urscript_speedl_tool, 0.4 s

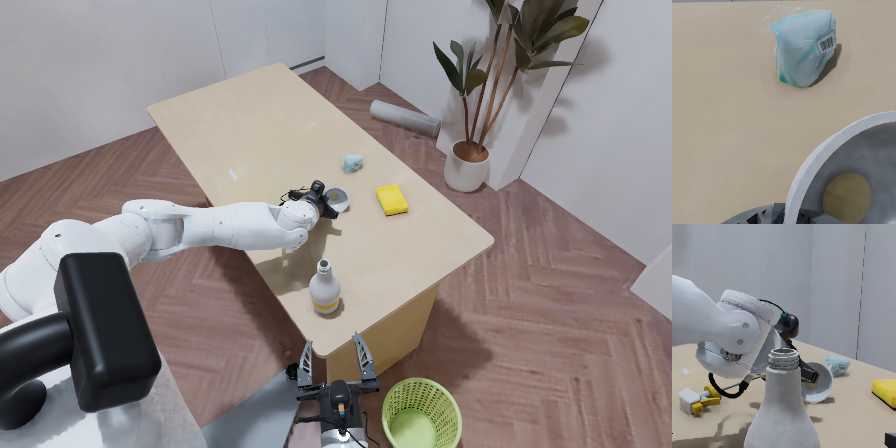R -3 749 341, -11 -4 99, 99 0 11, 84. L -38 875 856, 27 45 85, 90 21 -39, 5. Camera 922, 0 76 65, 100 0 0

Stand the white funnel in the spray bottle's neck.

speedl(in_tool([0.000, 0.000, 0.000, 0.00, 0.00, 0.00]), a=5) # right
rq_move(0) # right
speedl(in_tool([0.028, 0.001, -0.037, -0.06, -0.04, 0.05]), a=5) # left
rq_move(255) # left
